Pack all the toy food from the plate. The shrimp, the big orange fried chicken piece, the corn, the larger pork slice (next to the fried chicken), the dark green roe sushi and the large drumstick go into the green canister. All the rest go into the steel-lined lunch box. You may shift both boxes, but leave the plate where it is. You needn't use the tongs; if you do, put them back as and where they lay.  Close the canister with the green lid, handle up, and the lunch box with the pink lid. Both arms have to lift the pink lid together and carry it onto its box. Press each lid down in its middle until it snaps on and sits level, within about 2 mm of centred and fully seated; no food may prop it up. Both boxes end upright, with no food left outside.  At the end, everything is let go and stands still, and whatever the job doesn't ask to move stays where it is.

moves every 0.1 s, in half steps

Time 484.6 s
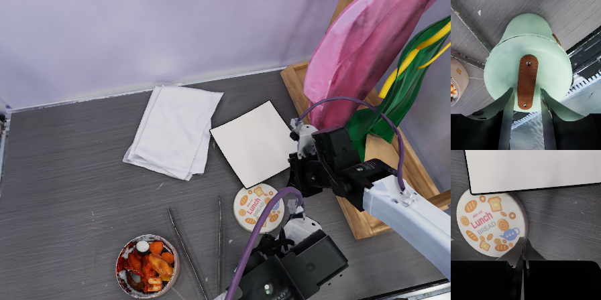C565 R544674307461584537589525537000 L521649251513596523584501446029

L516492513507500495471
L514496511505500497471
L512484513506500499481
L512472513506500499480
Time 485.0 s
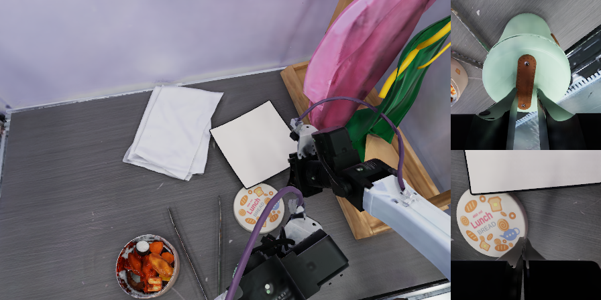C565 R544674307461584537589525537000 L522649251513597522584501446020

L512462513507500497480
L510452512507500497490
L508454510509500494490
L510456512510500492490
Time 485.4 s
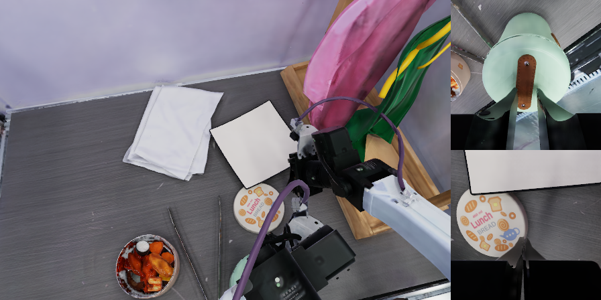C565 R544674307461584537589525537000 L521648251509598519584503446020

L514460513513500488490
L517460516513500486490
L521458519515500485490
L523458519515500485490
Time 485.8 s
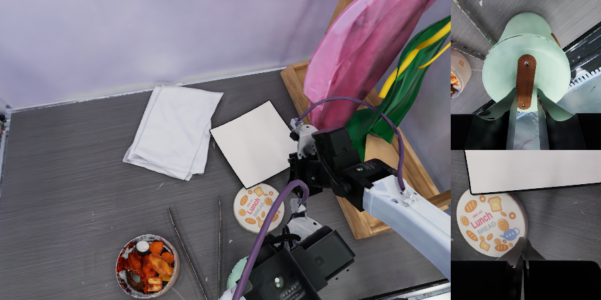C565 R544674307461584537589525537000 L520648250509598519584503446020

L521462519515500485490
L515472515513500488490
L508484512509500494490
L505486507507500495490
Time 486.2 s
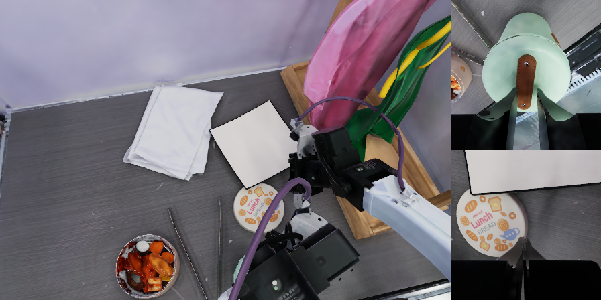C565 R544674307461584537589525537000 L522645252512597522584502446020

L503486505505500495490
L503486505503500495490
L504488503
L502488500
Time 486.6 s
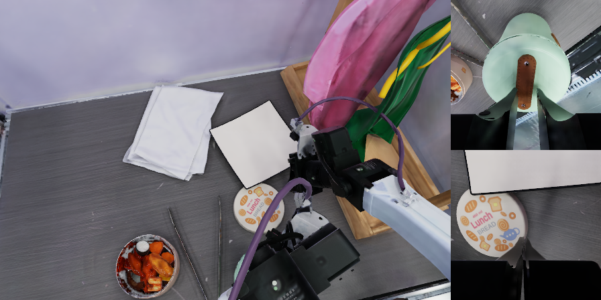C565 R544674307461584537589525537000 L523645253513596524584502446020

L502490498
L500492498
L500496498
hold
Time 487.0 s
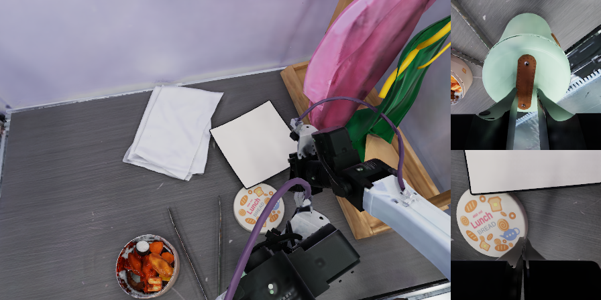C565 R544674307461584537589525537000 L523643253514596525584501446020

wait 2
L511506486500490500490
L522508474500478500490
L524516472500474502490
L527526469500474502490
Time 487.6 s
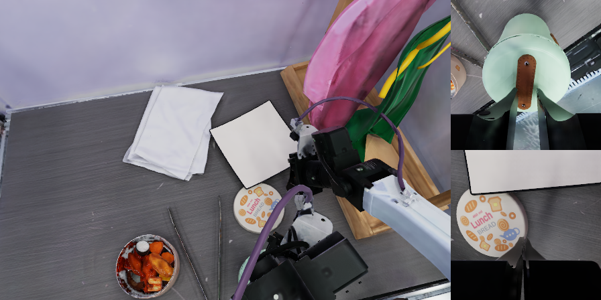C565 R544674307461584537589525537000 L524643251514595527587501451020

L517542477497480504490
L506556489496484507490
L498556498496488509490
L498540500498492508490
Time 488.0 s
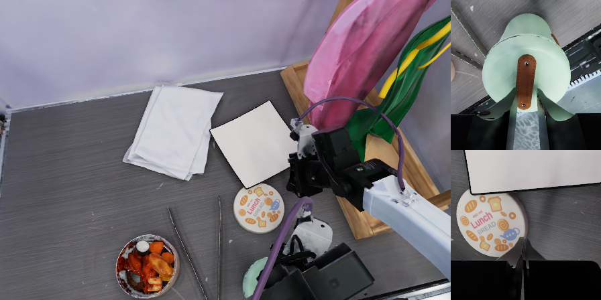C565 R544674307461584537589525537000 L526646248513596526590500456020

L500526500501494504490
L500522500501494504490
L498524500499496506490
L495520497499496506490
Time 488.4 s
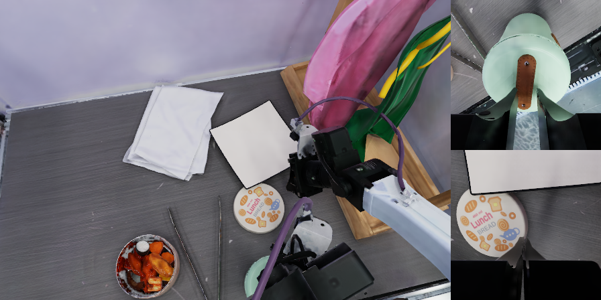C565 R544674307461584537589525537000 L527647249513595527591500458020

L495520497499498506520
L495516497499498506520
L498508498499500504519
L499508496
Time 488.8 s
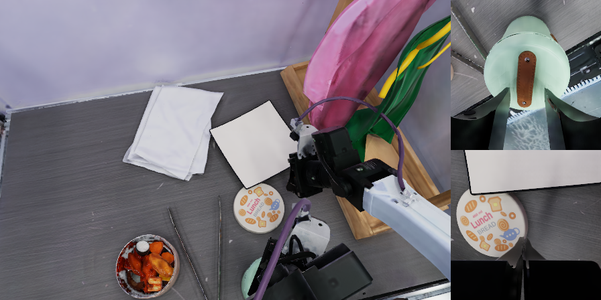C565 R544674307461584537589525537000 L527648249512595528591501459039

L497508493
L497508495
L496508497
L496508497
L496508497
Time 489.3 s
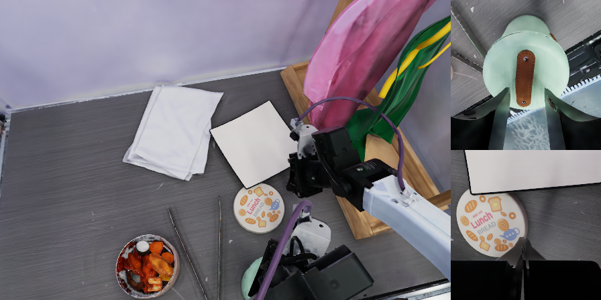C565 R544674307461584537589525537000 L527648249512595528591501459039

L496480497
L498452498
L502428500503500495500
L496424497506500491500
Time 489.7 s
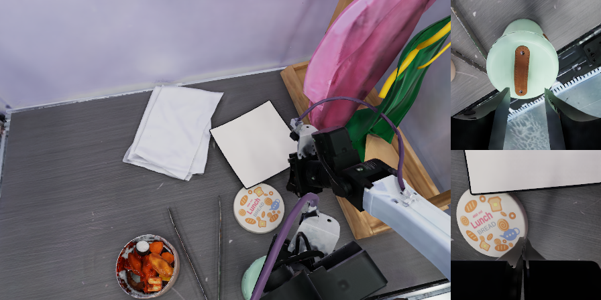C565 R544674307461584537589525537000 L528639250516594530591498459039

L476454528503486495461
L466470566506470493461
L461484621510452484475
L454498662515438479500
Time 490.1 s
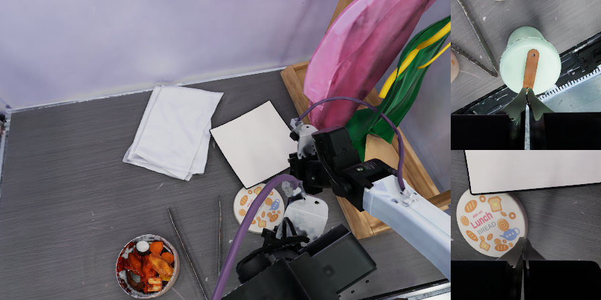C565 R544674307461584537589525537000 L524633257517592534595494470000

L462532674520430471500
L476560667525430466500
L482592635526434464500
L491590625530436461500
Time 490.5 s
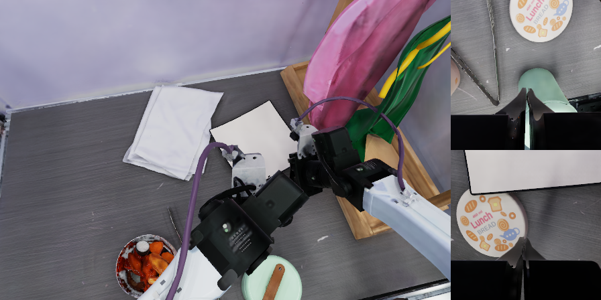C565 R544674307461584537589525537000 L514649277507591542599490504000

L490598616530438461500
L488608618530438465500
L474608599521446476500
L464602576513454486500
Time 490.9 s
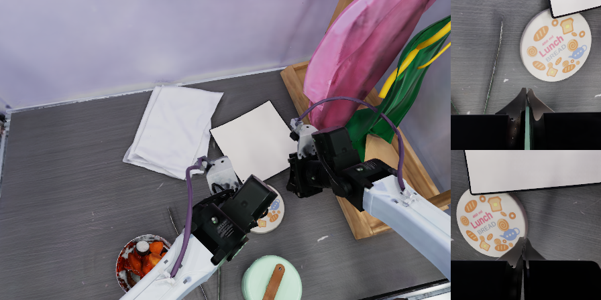C565 R544674307461584537589525537000 L509668287503587549594481529000

L478566555510470492500
L490544539507482495500
L497524526507490497500
L498514522507494497500
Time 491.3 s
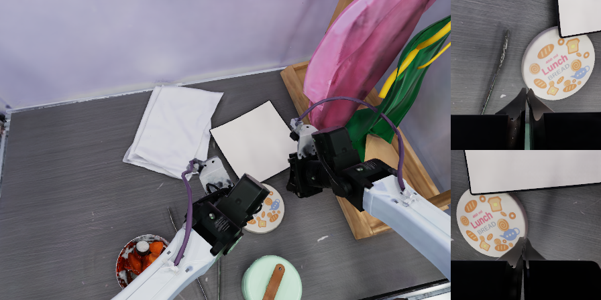C565 R544674307461584537589525537000 L508673291501586551591477536000

L492516517504494499500
L491516514
L491516512
L492510511
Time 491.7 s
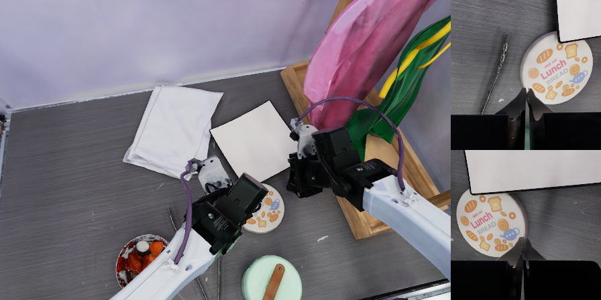C565 R544674307461584537589525537000 L508674292501585553590476537000

L495510505
L498506500
hold
hold
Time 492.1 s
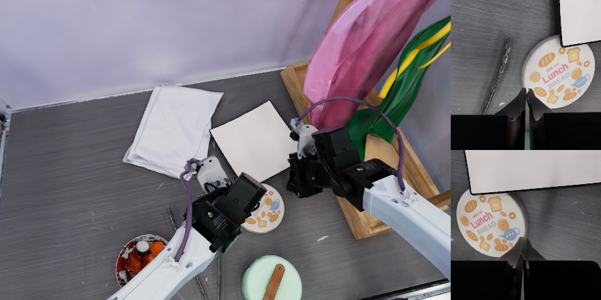C565 R544674307461584537589525537000 L507675293500585553590476538000

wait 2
R499524514504500503500 L501520506502502498500
R494548527509500504500 L501540513507502495500
R498568522507500504500 L500560508505502497500
R500578510502500500500 L499568506502502498500
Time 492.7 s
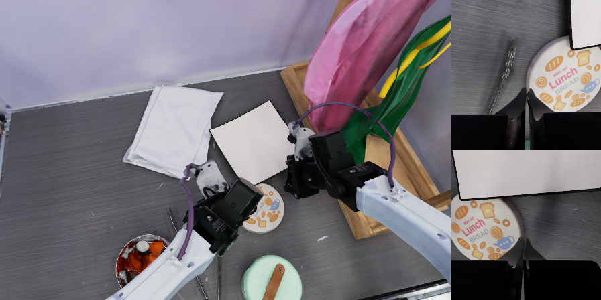C565 R544680308461584537589525537000 L507680293500585553589476538000

R501556504 L501550506500502500500
R501538506504500503500 L501534504
R501520504 L501514504
R501512504502500500500 L500504502500502498500
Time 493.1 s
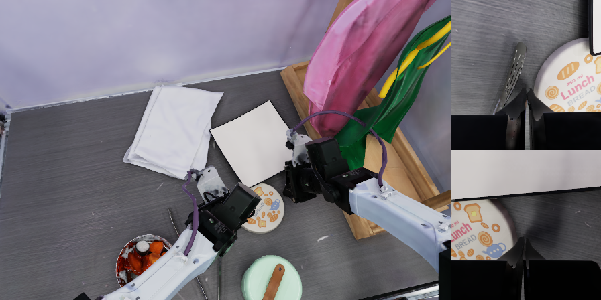C565 R544687308461585536589525537000 L506688292500585552590477538000

R500508502
R500506502 L502496502
R500506502 L502496502
R500504502 L504496503
R500504502 L504496501
R500504502 L504496501
R500504502 L504496501
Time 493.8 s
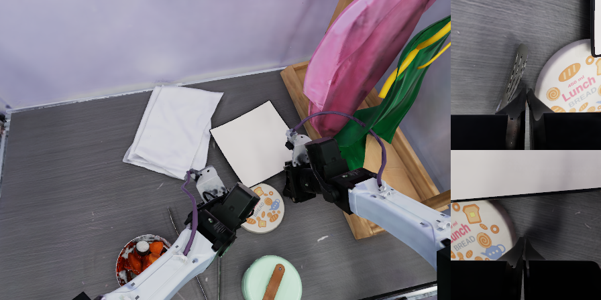C565 R544688308461585536589525537000 L506688292499585552589477538000

L504496501
L504496501
L504496501
R503502496 L504496501
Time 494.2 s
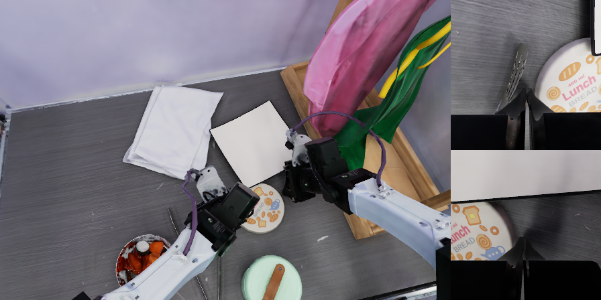C565 R544688308461584537589525537000 L506688292500585552590477538000

L504496503
L504496503
L502496502
L502496502
L502496502
L502496502
L502496502
L502496502
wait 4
R500506498 L502506498
R499512496 L504512499
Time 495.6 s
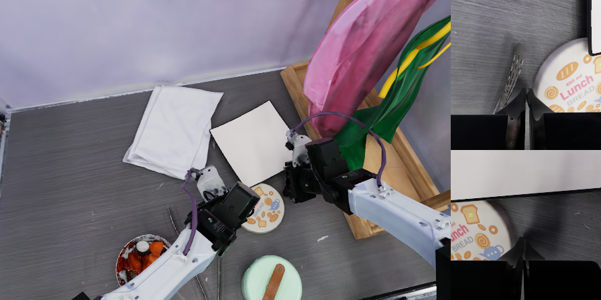C565 R545689308461585536589525537000 L506688293501585552590477537000

R493510494 L508512500
R484506497 L514510503
R483506492500500502500 L520508504502500498500
R482506490497500504500 L524502505503500496500
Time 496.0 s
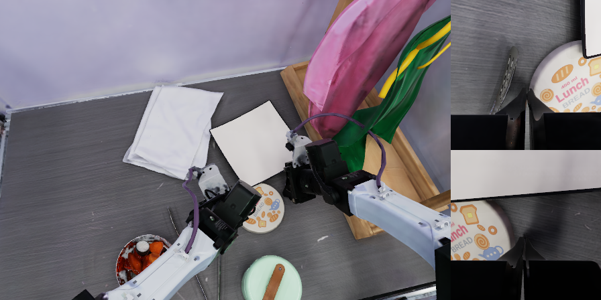C565 R545689308461584537589526537000 L507688294501585553590475537000

R480504488497498505500 L518502504503500496500
R480504486495498505500 L518500504503500495500
R482504486495498503500 L516504501
R482504486495498503500 L515506499
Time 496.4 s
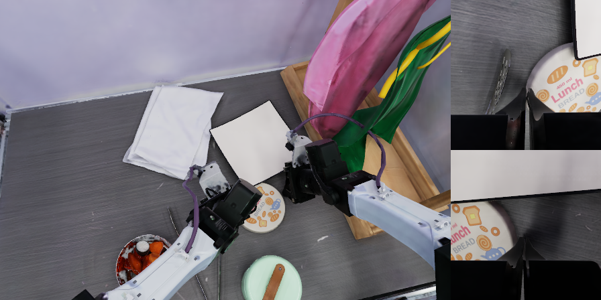C565 R544689308460584537589526537000 L508687295503584555589473537000

R482504486495498503500 L511508494
R482504486495498503500 L511508494
R482506486495498503500 L509508494
R486504487 L509508494
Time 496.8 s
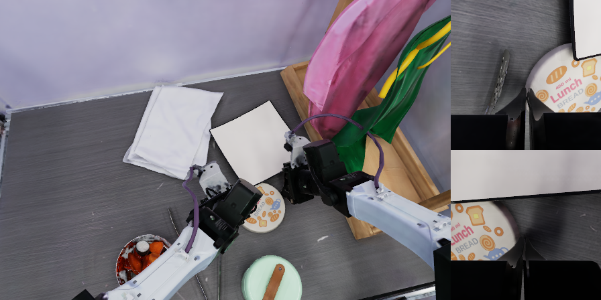C565 R543689307460584537589526537000 L508687295503584555589473537000

R490504490 L509508494
R492504490 L509508494
R492504490 L509508494
R492504490 L509508494
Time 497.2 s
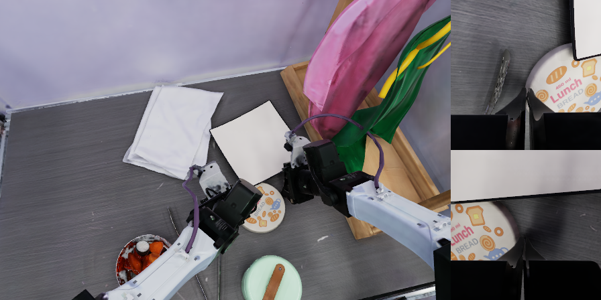C565 R543689308460584537589526537000 L508687295503584555589473537000

R492504490 L507508493
R492504490 L507508495
R492504490 L507508495
R492504490 L507508495
R497504493498500500500 L496504489495500503500
R505504497500500498500 L485502483494500507500
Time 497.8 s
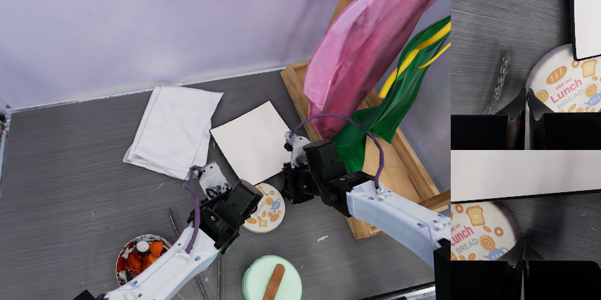C565 R543689308460584537589526536000 L508687295502583555589473538000

R505504497 L482504478494500507500
R503504496 L479508473494502507500
R503504496 L481514474493502507500
R505506495 L481520474493502507500
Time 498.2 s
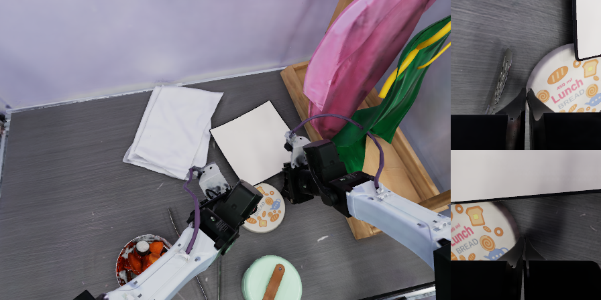C565 R543689308460584537589526536000 L508687295502583555589473538000

R505504497 L481526474493502507500
R505504495 L481534474493502507500
R503504496 L481532474493502507500
R503504496 L481532474492502509500
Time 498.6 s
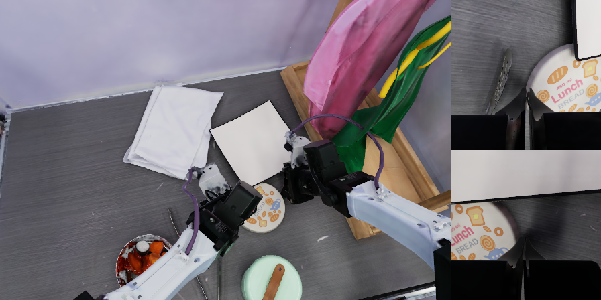C565 R543689308460584537589526536000 L508687295502583556588472538000

R505504495 L481532474492502509500
R505504495 L481532474490502508500
R503506495 L481532474490502508500
R503504495 L481532474490502508500
R505504495 L481532474490502508500
R505504495 L481532474490502508500
R505504497 L481532474490502508500
R503504495 L481532474490502508500
R504500499 L489508483490502508500
R504494501 L495484495490502508500
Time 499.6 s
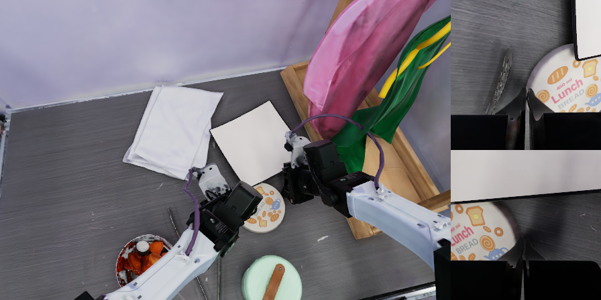C565 R543689308460584537589526536000 L508687295501583556588473538000

R507494497 L492482490490502508500
R511494496 L487480485493502507500
R511496496 L480490478495502505500
R511498494 L473498472495502505500
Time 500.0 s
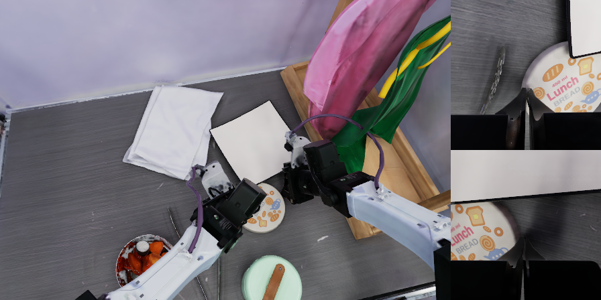C565 R543689308460584537589526536000 L509686295501584554589474538000

R509498494 L472504476495502505500
R511498494 L474506478495502505500
R509498494 L475506481495502505500
R511498496 L477506483495502505500
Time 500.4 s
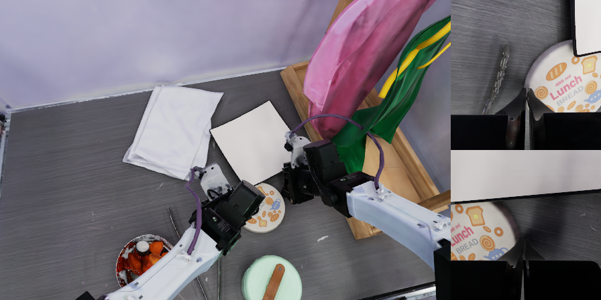C565 R543689308460584538589526536000 L509687294502584554589474538000

R511498496 L477504483495502505500
R509498496 L477504481494502507500
R509498496 L477504483494502507500
R509498496 L477504483494502507500
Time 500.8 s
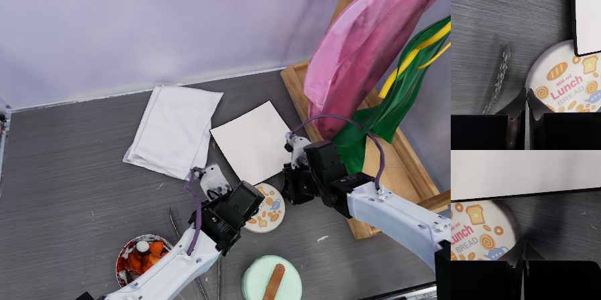C565 R543689307460584537589526537000 L509687294501584554589474538000

R509498498 L477504483495502505500
R506498501 L482500488497502505500
R504498503 L485496493
R501496504 L495482505
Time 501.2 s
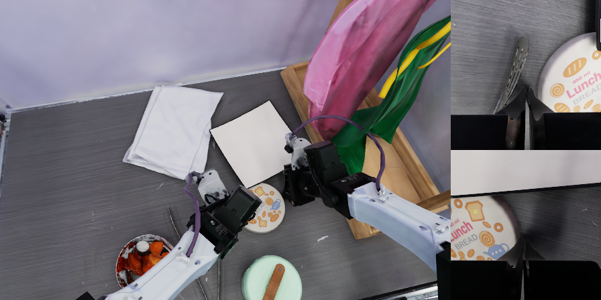C565 R544689306460584536589526537000 L506690291500586551590478538000

R501498504 L498480510
R501498504 L500482510
R501496504 L502486509
R501498504 L503492507
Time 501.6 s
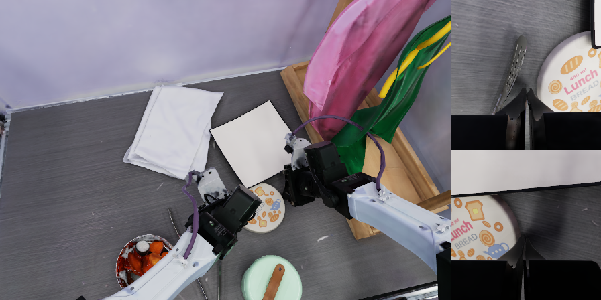C565 R544689306460584536589526537000 L506688291500586552590478537000

R501498504 L503496507
R501498506 L503498507
R501498506 L503498507
R501496506 L503496507
R501496504 L503496507
R501496506 L503496507
R501498504 L503498507
R501498504 L501498506
R499496504
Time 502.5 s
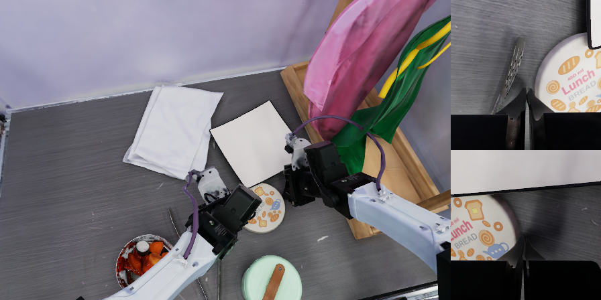C565 R544689306460584536589526537000 L506687291500585552590477537000

R499498504
R497496504
R497496504
R499496506 L504508503
R500496508 L505514503
R500496508 L505520503
R500496508 L502528502
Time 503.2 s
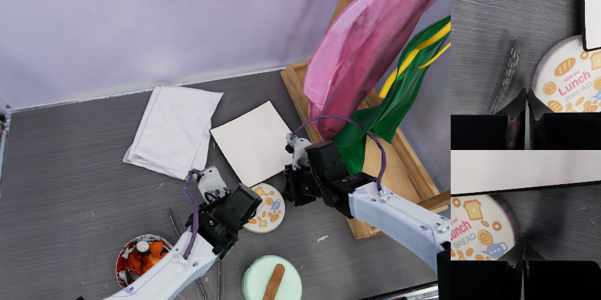C565 R544689306460585536589526537000 L507687292501584554590475537000

R498496508 L500532500
R496496507 L498538498
R496496509 L495538493493498505500
R496496507 L494538491493498505500
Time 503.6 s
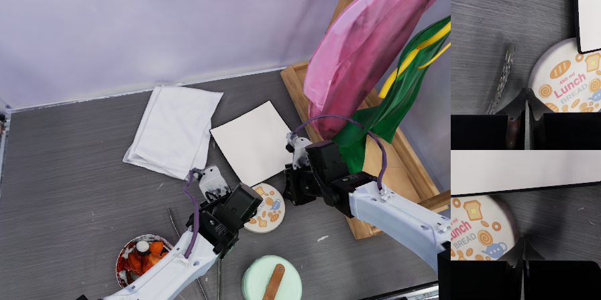C565 R544688307460584536589526537000 L508687293502584555589474536000

R497498505 L492536490493500505500
L492532490493500505500
L492532490493500505500
L492532490493500505500
L494530491493500505500
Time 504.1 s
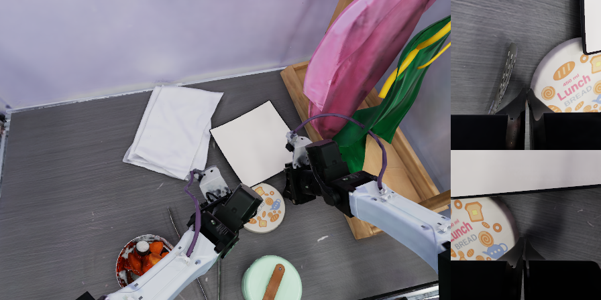C565 R544688307460584537589526537000 L508689293501584554590475537000

L494522491
L495512493
L495512493
L495512493
L497512493
L495512493
L495510493
L497510493
L497510493
L497510493
L495510493
L495510493
L495510493
L495510493
R498506500 L501506496
R496512497 L506504499
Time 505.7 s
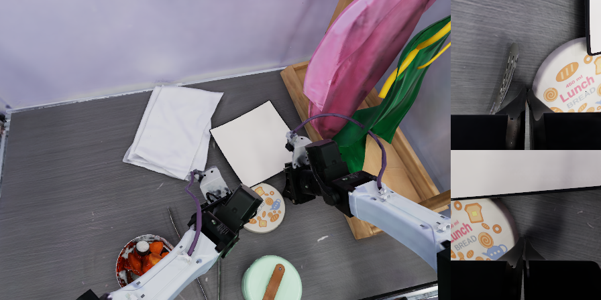C565 R544688307460584537589526537000 L508690293501584554590476537000

R491510494498500502500 L512502502498500498500
R489508492497500504500 L515500505499500496500
R490506488 L514500503
R491506486495498503500 L518498504499500494500
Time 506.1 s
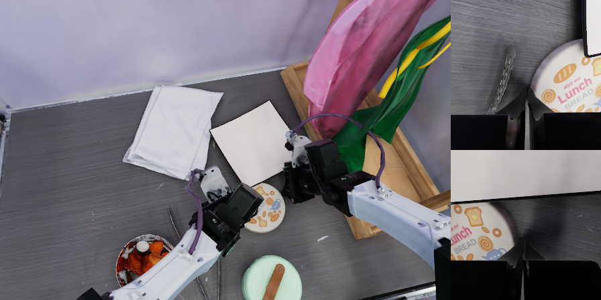C565 R544689308460584538589526537000 L508690294501584554590475537000

R491506486495498503500 L516498503
R491506484493498503500 L514498501
R491506484493498503500 L514498501
R491506484493498503500 L512498500
R491506484493498503500 L512498500
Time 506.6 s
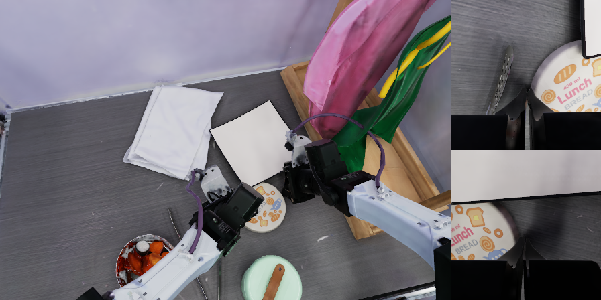C565 R544689308460584538589526537000 L509690294501584554589475537000

R491506484495498503500 L512498500
R493506486 L512498500
R493506486 L512498500
R493506486 L512498500
R495506487 L512498500
R495506487 L512498500
R495506487 L512498500
R488500487495498503500 L523486507502502492500
R480494488493496505500 L532474513504502491500
R477492485493494507500 L540466516505504487500
R473490484492494509500 L549458518508504481500
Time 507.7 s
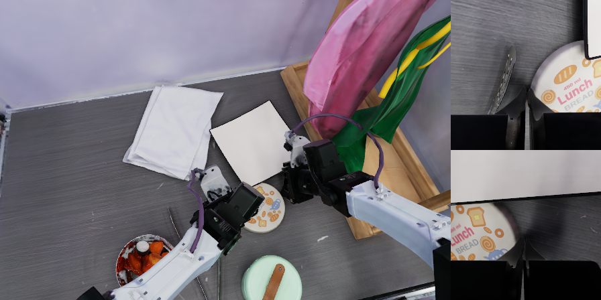C565 R543689308460583537589526537000 L508690294499585553590477538000

R475490483492494509500 L555452520511504478500
R476488479492494511500 L558448518511504476500
R479486473492494511500 L561446513511504476500
R482484468492494511500 L564444507511504476500
R486484460492492511500 L567442500511504476500
R489484453492492511500 L571442494511504476500
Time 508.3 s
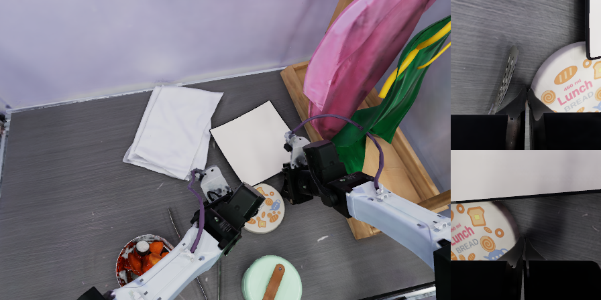C565 R543689307460584537589527537000 L508690294498585553589478539000

R492484449492492509500 L574440489511506476500
R494482452492492509500 L575438483512506474500
R490482459494492509500 L577438485510506473500
R488482467494494511500 L574438487510506471500
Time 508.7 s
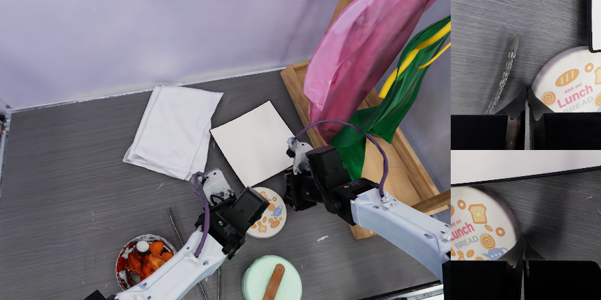C565 R544689303460584536589527536000 L508690292496584554590479539000

R485476474496494511500 L573432493510506471500
R484472478496494511500 L570428496510508469500
R483462482496494511500 L570416498510508469500
R480450486498494512500 L569404502510508469500
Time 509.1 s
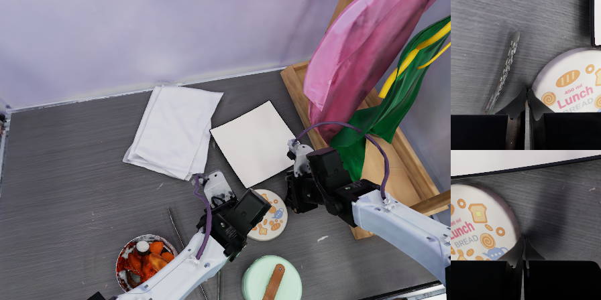C565 R545689301460585534589527536000 L509690291495585553590480540000

R479438492500494512500 L569392504512508470500
R477428501501494513500 L569382510512508470500
R480422510505494513500 L571374515515506468500
R480422516507496514500 L572370519517506467500
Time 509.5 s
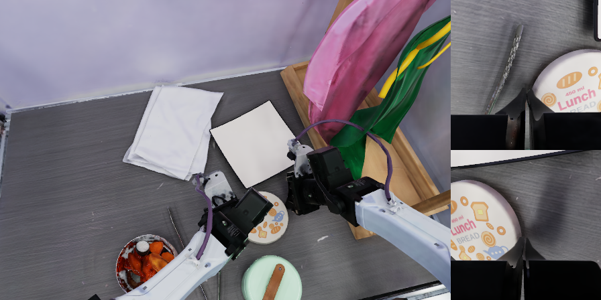C565 R545685299460587531589528536000 L508687289494587550590484540000

R481434512507496514500 L572378519519506465500
R481444512507496514500 L572388519520506463500
R481452512508496512500 L572394519520506463500
R481454514508496512500 L574398519520506463500
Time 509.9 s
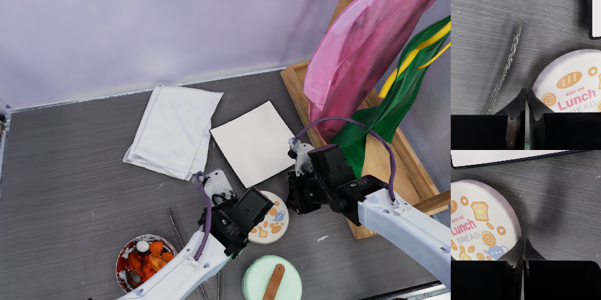C565 R545684298460587530589528536000 L508686288494587549590484540000

R481454514510496512500 L573398521522506464500
R480454516510496512500 L571398521522506464500
R480458516510496512500 L571402521521506466500
R483468511506496511500 L569416522519504467500
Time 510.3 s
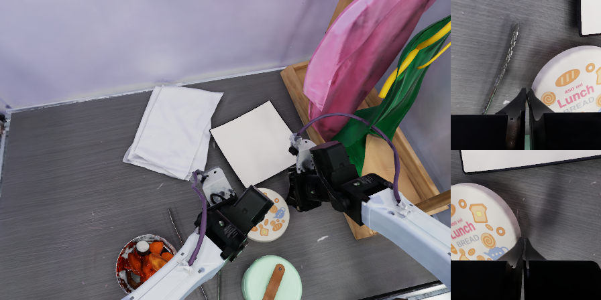C565 R544680300459585533589528537000 L508681288495586551590482539000

R485480505502496511500 L569434522517504469500
R487484501502496509500 L569444522517504469500
R487484501502496509500 L568444524517504469500
R487484501502496509500 L568444524517504469500
R472468498502496509500 L555428520517504469500
R458450493502496509500 L540412514517504469500
